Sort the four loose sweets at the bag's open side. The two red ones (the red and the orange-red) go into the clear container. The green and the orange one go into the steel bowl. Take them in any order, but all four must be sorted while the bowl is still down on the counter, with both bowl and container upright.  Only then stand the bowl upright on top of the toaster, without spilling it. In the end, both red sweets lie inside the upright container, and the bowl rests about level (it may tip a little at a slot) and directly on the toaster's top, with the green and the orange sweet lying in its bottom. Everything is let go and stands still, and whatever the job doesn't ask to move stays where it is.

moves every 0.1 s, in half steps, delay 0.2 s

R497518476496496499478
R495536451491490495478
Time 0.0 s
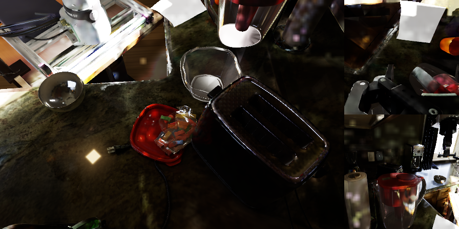C563 R500559406507596528570475567089e392501448

R496542443489490495480
R493552429488488492490
R494556421486486492500
R492560414484484491500
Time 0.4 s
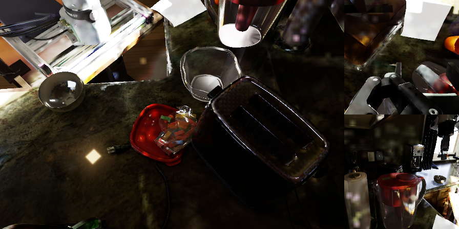C563 R500563400507596525567476571066e392500447

R493548429488486492500
R493550429485486494500
R495552424484484491500
R493558415482484491500
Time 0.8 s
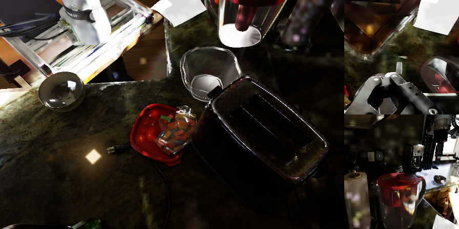C563 R499571390509597521561478576066e393500446

R493548429485486494500
R491550429487486494500
R493552425485484494500
R492558414484482491500
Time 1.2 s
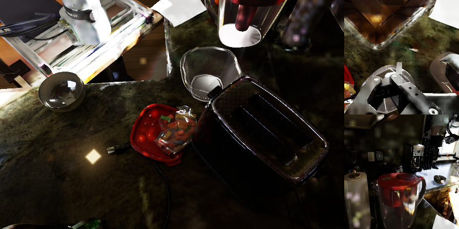C563 R498578381511598515556481581066e395498444

R491548429485486494500
R492550427485486494500
R493550425483484493500
R493556417482482491500
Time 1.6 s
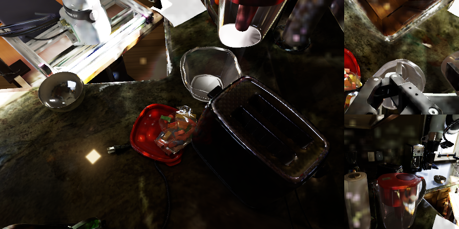C563 R497585371513599510549484585066e398497441

R491548429485486494500
R490550426485486494500
R491552422483484493500
R492558414481482493500
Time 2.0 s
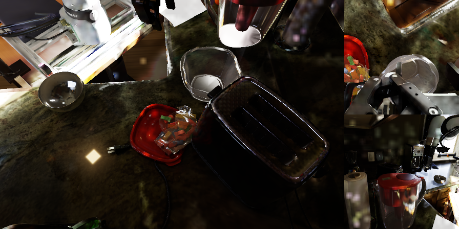C563 R496593361516599505543488589066e401495438

R491548429483484493500
R491550429483484495500
R491552424483482495500
R491556416481480493500
